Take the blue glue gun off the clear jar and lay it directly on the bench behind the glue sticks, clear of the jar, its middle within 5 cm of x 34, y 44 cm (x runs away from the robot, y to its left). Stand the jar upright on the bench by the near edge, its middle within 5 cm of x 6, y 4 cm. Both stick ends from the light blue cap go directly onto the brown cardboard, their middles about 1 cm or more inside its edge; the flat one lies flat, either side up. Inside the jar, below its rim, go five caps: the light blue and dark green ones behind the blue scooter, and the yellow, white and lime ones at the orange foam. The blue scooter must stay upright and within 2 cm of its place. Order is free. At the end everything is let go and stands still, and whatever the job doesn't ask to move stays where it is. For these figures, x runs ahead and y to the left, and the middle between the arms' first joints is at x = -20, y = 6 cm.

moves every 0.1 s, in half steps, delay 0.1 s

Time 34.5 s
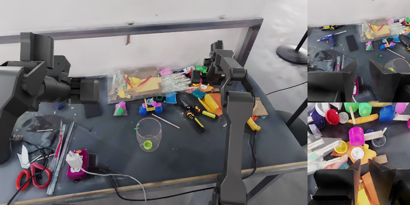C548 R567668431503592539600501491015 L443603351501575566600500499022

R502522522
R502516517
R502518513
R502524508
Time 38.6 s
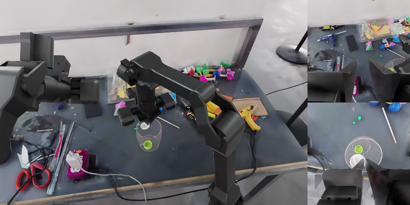C548 R495643353502600497591500542003 L443603351501575566600500499022

hold
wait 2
R502514501
R500524500
R500532500
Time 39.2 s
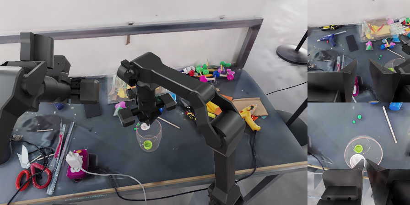C548 R495644353502600497591500542003 L443603351501575566600500499022

R498530499
R501530498
R501530498
R500530500
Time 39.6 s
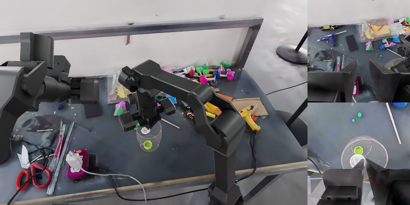C548 R495650353502600497591500542003 L443603351501575566600500499022

R500520500
R500520500
R501524498
R500530500
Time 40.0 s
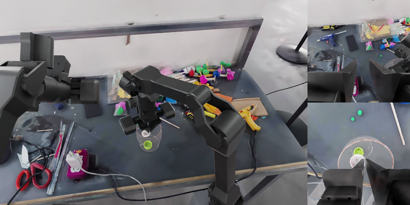C548 R495655353502600497591500542003 L443603351501575566600500499022

R500532500
R501532498
R501530498
R500530500
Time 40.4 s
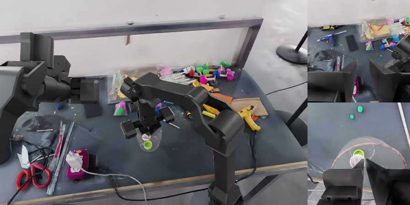C548 R495661352501600497591500542003 L443603351501575566600500499022

R501520503
R500510500500500500514
R501502498500500500513
R501502498500500500512
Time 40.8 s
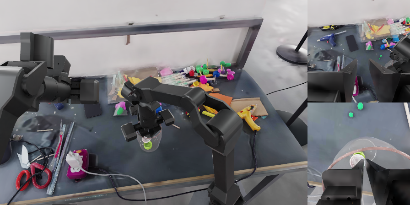C548 R495664352502600497591500542011 L443603351501575566600500499022

hold
hold
hold
hold
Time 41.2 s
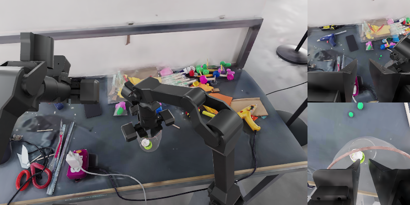C548 R496664352501600497591500542017 L443603351501575566600500499022

R500464500
R500428500
R501408503
R504410505
R518422526502510501500
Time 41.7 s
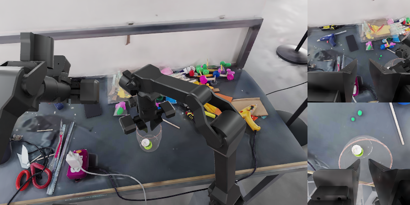C548 R495651353501600497591500542017 L443603351501575566600500499022

R534436546500520500500
R525466534500516500500
R509490512
hold
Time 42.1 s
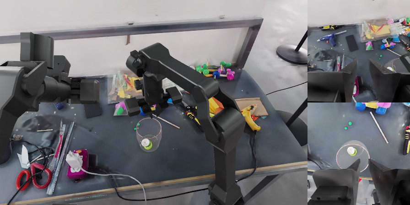C548 R500640359501600498594500534017 L443603351501575566600500499022

hold
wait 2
R501504514503502499500
R508514552508510502500
R520528605518522505500
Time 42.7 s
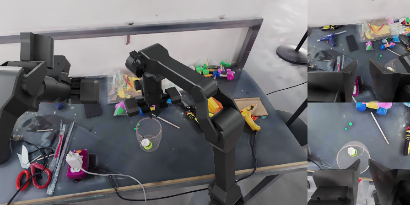C548 R500641361501600498594500533017 L443603351501575566600500499022

R544542652527532506500
R569550685534540505500
R603554698537546504500
R633554697537548502500
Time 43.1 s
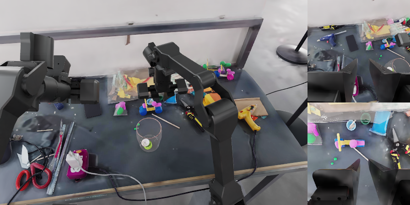C548 R510651392499599517599499510017 L443603351501575566600500499022

R658552681538546498500
R670548656534544496500
R660542620530540496500
R632530584523530495500
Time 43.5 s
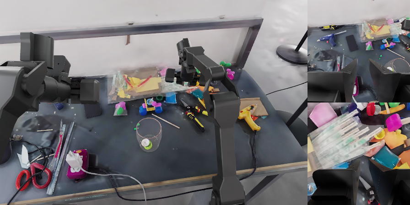C548 R541662426509592539598500478017 L443603351501575566600500499022

R581516547514518496500
R533506518505508498500
R505500503
hold
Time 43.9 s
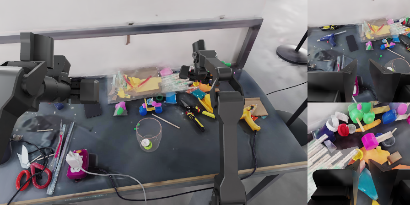C548 R556666434516588545594500467017 L443603351501575566600500499022

hold
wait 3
R502508508
R506516517
R506520522
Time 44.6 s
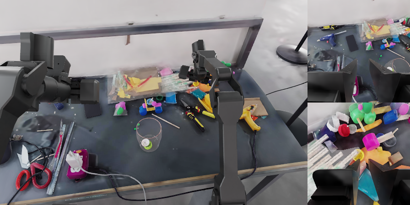C548 R556667435516588545594500467017 L443603351501575566600500499022

R507522520
R507514516
R503516511
R501526507
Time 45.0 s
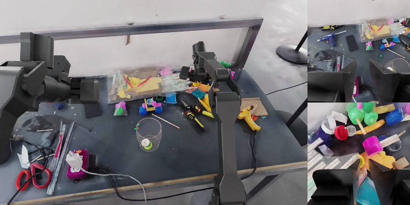C548 R557671438516588545594500467017 L443603351501575566600500499022

R503518504
R500508500500498500483
R500502500500500500483
hold
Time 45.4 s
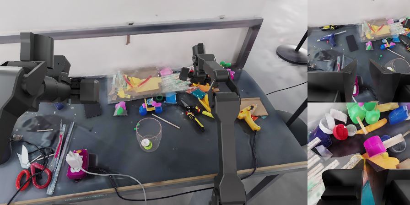C548 R557673439516587546594500467002 L443603351501575566600500499022

R501504498
R501504498
R501504498
R509494487
R521484475
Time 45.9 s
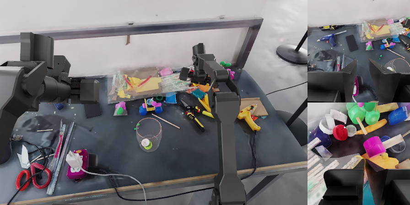C548 R557673439516587546594500467001 L443603351501575566600500499022

R519464478
R513444489
R480428466500496500500
R451424441502492501500
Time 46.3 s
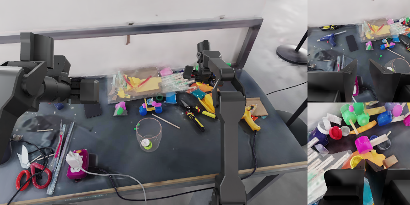C548 R560666434516588545594500467000 L443603351501575566600500499022

R436426426502490501500
R439426425501490498500
R465454456
R489482487
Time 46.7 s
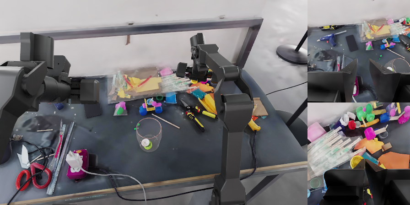C548 R548650421513588546597499475000 L443603351501575566600500499022

hold
R501496503
R499494502
R499494502
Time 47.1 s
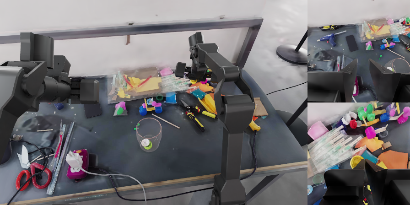C548 R548650421513588546597499474000 L443603351501575566600500499022

R502496501
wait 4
R480500491497494501500
R428500460487480502500
R364500416474460502500
R322498367464442499500
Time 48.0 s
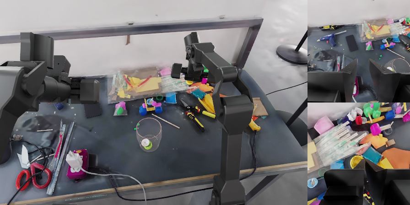C548 R540650416509590542598499482000 L443603351501575566600500499022

R316492325457430495500
R336486297454428493500
R368480288456430492500
R410478304462438490500
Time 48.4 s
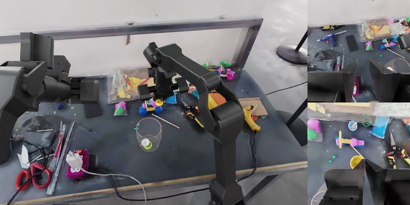C548 R505646380498599516596498529000 L443603351501575566600500499022

R447480340469452490500
R477486401482472492500
R493494459493488496500
R499500493
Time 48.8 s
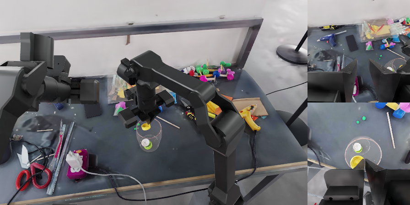C548 R495642353501600498583500555000 L443603351501575566600500499022

hold
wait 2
R500512500
R500524500
R500532500
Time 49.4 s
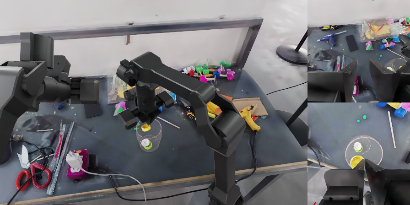C548 R495644353501600497583500556000 L443603351501575566600500499022

R502530501
R502530501
R502530501
R500530500
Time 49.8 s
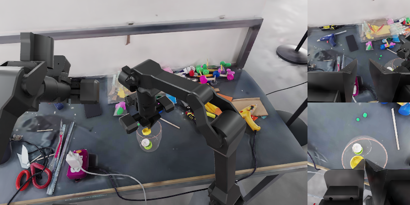C548 R495650353501600497583500556000 L443603351501575566600500499022

R503522499
R503522499
R500528500
R500532500
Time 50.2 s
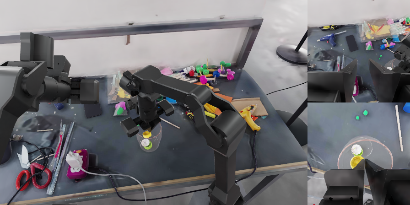C548 R495655353501600497583500556000 L443603351501575566600500499022

R501530498
R501530498
R500530500
R500532500
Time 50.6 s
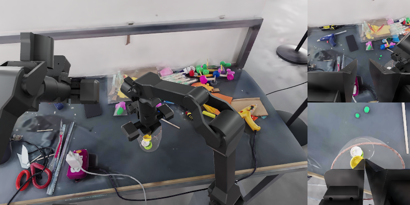C548 R496661353501600498583500556000 L443603351501575566600500499022

R500524500
R501512498500500500516
R502502501500500500516
R501502498498500499514
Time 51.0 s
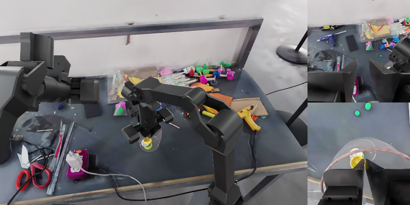C548 R496664353501600498583500556010 L443603351501575566600500499022

hold
hold
hold
hold
